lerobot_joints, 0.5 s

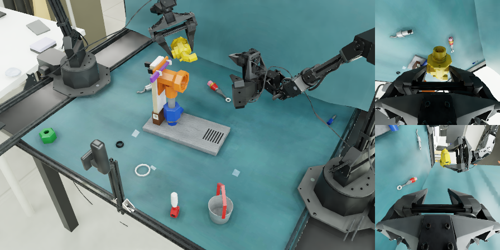R joints -24 3 51 -12 -46 -82, 168 -46 166, 29 94 -17, 3 17 98, 63. L joints 32 -9 25 -14 56 -99, 153 135 178, 0 -38 -92, 72 -64 26, 60. Camera -682 -439 796, 61 40 -69, 55 -84 0
{"right_j1.pos": -24.2, "right_j2.pos": 3.2, "right_j3.pos": 50.9, "right_j4.pos": -11.7, "right_j5.pos": -45.8, "right_j6.pos": -82.3, "right_grip.pos": 92, "left_j1.pos": 31.6, "left_j2.pos": -9.5, "left_j3.pos": 25.0, "left_j4.pos": -13.8, "left_j5.pos": 56.2, "left_j6.pos": -99.2, "left_grip.pos": 88}

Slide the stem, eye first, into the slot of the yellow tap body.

{"right_j1.pos": -24.2, "right_j2.pos": 3.5, "right_j3.pos": 51.0, "right_j4.pos": -12.0, "right_j5.pos": -46.1, "right_j6.pos": -82.0, "right_grip.pos": 94, "left_j1.pos": 31.3, "left_j2.pos": 1.3, "left_j3.pos": 14.9, "left_j4.pos": -16.2, "left_j5.pos": 56.5, "left_j6.pos": -114.9, "left_grip.pos": 27}
